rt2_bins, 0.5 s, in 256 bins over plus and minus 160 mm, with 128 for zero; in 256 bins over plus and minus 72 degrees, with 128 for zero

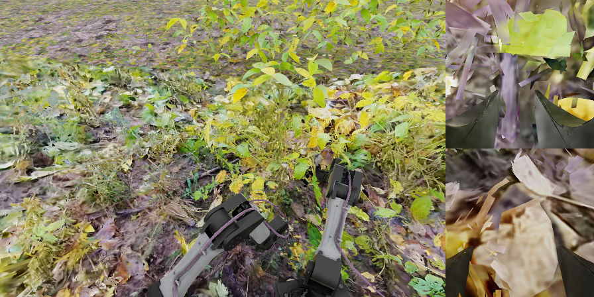R 560 -439 9, 77 54 -34, 58 -82 0, 73. L 282 -101 8, 73 14 -67, 20 -98 2, 30. Camera -197 80 987, 71 -10 -69, -14 -99 0

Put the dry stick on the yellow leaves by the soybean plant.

0 129 128 129 128 128 128 118 128 128 129 128 128 128 239
